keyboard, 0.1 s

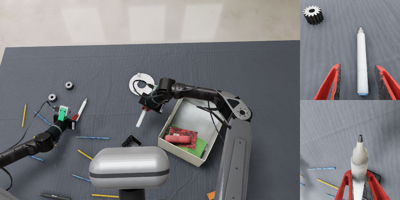R -25 1052 449, -34 94 5, 87 33 -35, 16. L -387 1154 467, 26 57 78, 95 0 -31, 39. Camera 1208, 0 90 43, 100 0 0

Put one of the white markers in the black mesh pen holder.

R> a3 r4 s6 i3 q2 x16
